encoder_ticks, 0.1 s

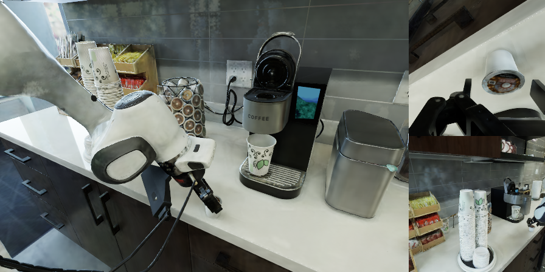R joints -18 9 -11 -139 3 175 -1, 525 -288 55, 38 -22 -90, 50 87 -1, 72. Camera 178 -533 478, 70 53 -47, 59 -81 -3
1847,2151,1927,464,2076,4041,2032,72

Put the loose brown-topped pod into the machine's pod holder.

1842,2171,1940,472,2093,4053,2026,72
